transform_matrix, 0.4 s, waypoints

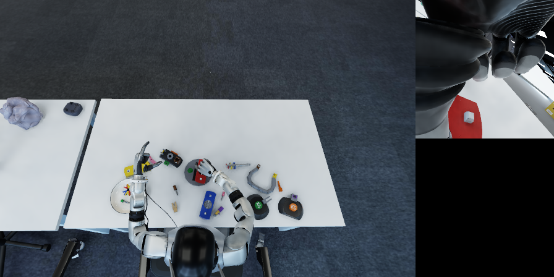R 395 3 60, 28 19 -94, 25 93 27, 66, tips -34 56 135, -32 139 130, -32 75 77, -47 78 73, -57 81 60. L 351 219 278, 59 -81 3, 68 51 52, 85, tips 4 49 135, 0 152 125, 14 81 76, 29 84 75, 42 84 66. Camera -6 -28 1121, 48 2 -88, 8 -100 2
right matrix: -0.928 0.246 0.281 0.395 0.306 0.932 0.194 0.003 -0.215 0.266 -0.940 0.060; gripper: 0.066; thumb: -0.034 0.056 0.135; index: -0.032 0.139 0.130; middle: -0.032 0.075 0.077; ring: -0.047 0.078 0.073; little: -0.057 0.081 0.060
left matrix: 0.434 0.681 0.590 0.351 0.289 0.515 -0.807 0.219 -0.853 0.521 0.026 0.278; gripper: 0.085; thumb: 0.004 0.049 0.135; index: 0.000 0.152 0.125; middle: 0.014 0.081 0.076; ring: 0.029 0.084 0.075; little: 0.042 0.084 0.066

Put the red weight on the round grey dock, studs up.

right matrix: -0.930 0.242 0.277 0.393 0.299 0.936 0.187 0.002 -0.214 0.257 -0.942 0.053; gripper: 0.069; thumb: -0.035 0.056 0.135; index: -0.032 0.138 0.130
left matrix: 0.432 0.682 0.590 0.351 0.298 0.510 -0.807 0.219 -0.851 0.524 0.017 0.278
